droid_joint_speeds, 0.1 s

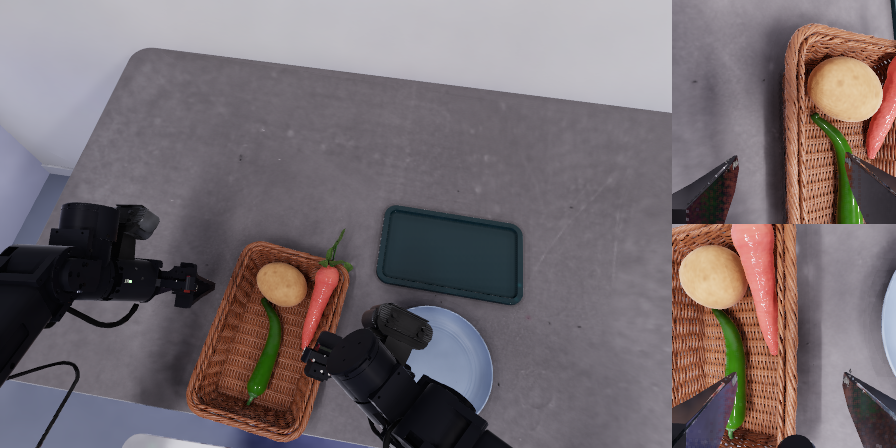R joints 55 87 59 -29 7 66, 233 0 121, 39 38 -84, -13 -88 -46, 68. L joints 7 83 57 -47 30 3, 305 246 123, 28 -48 -83, -11 -88 47, 68. Camera 132 -2 773, 43 6 -90, 14 -99 0

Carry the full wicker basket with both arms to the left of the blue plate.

[0.00, 0.03, 0.00, 0.01, -0.03, 0.00, 0.20, -0.03, 0.00, -0.05, 0.04, 0.00, -0.02, 0.20]
